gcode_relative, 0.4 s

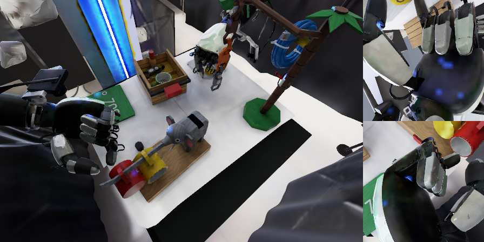R 503 -242 82, 94 -8 -34, 10 -87 48, 15, tips 15 92 76, 16 51 79, 15 73 13, 34 72 4, 50 73 -9. L 367 163 19, -53 -10 -84, 19 -98 0, 46, tips 34 -111 69, 34 -38 72, 19 -73 9, 32 -72 -5, 47 -70 -19. Camera 668 -182 402, -41 33 -85, 60 80 2

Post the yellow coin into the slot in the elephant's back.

T1 G91 G1 X0.0 Y0.0 Z0.0 A0.0 B0.0 C0.0 S21.0
T2 G91 G1 X0.3 Y-0.7 Z0.5 A0.1 B0.3 C0.2 S3.7
T2 M100 (thumb) 1.3 9.1 -1.7
T2 M100 (index) 0.1 -8.1 -2.3
